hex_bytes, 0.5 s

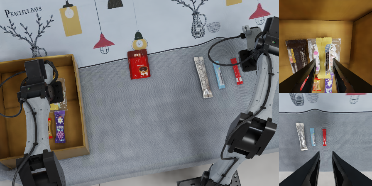R 355 1271 407, -3 99 16, 98 0 20, 32. L -298 1338 321, -3 97 25, 99 0 13, 43. Camera 1419, 0 97 23, 100 0 0

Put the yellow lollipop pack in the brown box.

800800800800800800AB68B18053217FB8F47FF8F2
